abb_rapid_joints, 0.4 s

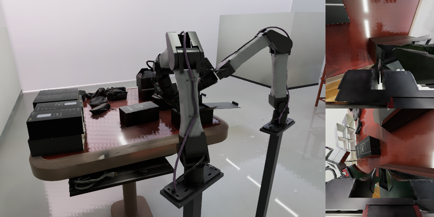R joints 45 98 58 3 22 69, 358 -1 111, 79 26 -55, -23 -70 -67, 32. L joints -28 108 81 -39 21 -20, 328 54 87, 16 -50 -85, -26 -85 45, 0. Camera -371 769 469, 70 -62 -36, -67 -74 -1
T_ROB_R: MoveAbsJ [44.9,97.9,58.2,3.5,22.3,68.7], vmax, fine, tool0;
T_ROB_R: g_MoveTo 32.5;
T_ROB_L: MoveAbsJ [-27.8,107.8,81.0,-39.2,21.5,-19.7], vmax, fine, tool0;
T_ROB_L: g_MoveTo 0.0;

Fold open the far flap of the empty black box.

T_ROB_R: MoveAbsJ [42.8,99.2,58.9,5.6,21.5,66.9], vmax, fine, tool0;
T_ROB_R: g_MoveTo 32.1;
T_ROB_L: MoveAbsJ [-28.4,109.0,80.0,-40.3,22.8,-19.9], vmax, fine, tool0;
